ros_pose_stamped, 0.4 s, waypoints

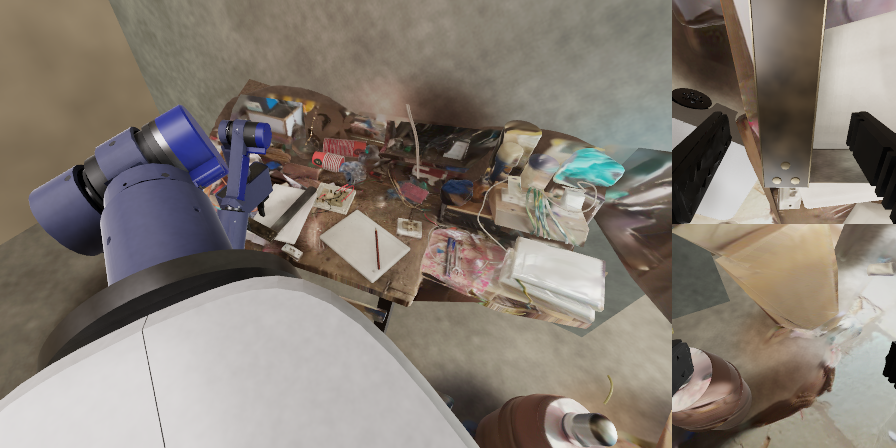R 582 -418 14, 81 2 -59, 3 -100 2, 82. L 114 702 57, 2 1 -100, 88 48 2, 53. Base. Head 60 49. Camera 6 70 723, 33 57 -75, 86 -50 0
right_pose: {position: {x: 0.5823, y: -0.4181, z: 0.0138}, orientation: {x: -0.892, y: -0.017, z: -0.451, w: 0.000}}
right_gripper: {position: 0.0820}
left_pose: {position: {x: 0.1142, y: 0.7024, z: 0.0568}, orientation: {x: 0.511, y: 0.859, z: 0.010, w: 0.007}}
left_gripper: {position: 0.0532}
base: {forward: 0.0000, left: 0.0000, turn_left: 0.000}
head: {pan: 1.048, tilt: 0.849}

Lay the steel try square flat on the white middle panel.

right_pose: {position: {x: 0.5822, y: -0.4183, z: 0.0138}, orientation: {x: -0.892, y: -0.017, z: -0.451, w: 0.000}}
left_pose: {position: {x: 0.1119, y: 0.7026, z: 0.0285}, orientation: {x: 0.511, y: 0.860, z: 0.009, w: 0.011}}
left_gripper: {position: 0.0543}
head: {pan: 1.047, tilt: 0.849}
